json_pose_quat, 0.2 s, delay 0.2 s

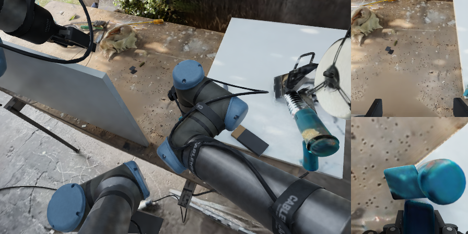R 379 168 59, 3 4 -100, 76 -64 0, 39. L 368 449 408, 47 2 -88, 2 -100 -2, 87. Camera 79 0 753, 40 32 -86, 36 -92 -18
{"right": {"position": [0.379, 0.168, 0.059], "rotation": [0.010, -0.907, -0.421, -0.023], "gripper": 0.039}, "left": {"position": [0.368, 0.449, 0.408], "rotation": [0.011, -0.970, -0.008, -0.241], "gripper": 0.087}}

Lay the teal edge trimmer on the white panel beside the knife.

{"right": {"position": [0.442, 0.124, 0.061], "rotation": [0.009, -0.907, -0.419, -0.022], "gripper": 0.000}}
